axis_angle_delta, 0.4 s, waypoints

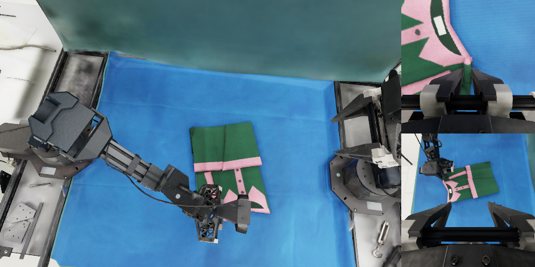R -1 -255 329, 0 70 -72, 100 0 1, 68. L -155 -36 17, 0 -36 -93, -100 1 -1, 11. Camera -258 20 852, 40 3 -92, 11 -99 2

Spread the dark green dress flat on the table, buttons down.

right position: -2.0 0.2 2.2; rotation: 0.90 0.09 0.43 7.3
left position: 1.6 4.6 15.2; rotation: -0.74 0.28 0.61 16.2; gripper: 0.0
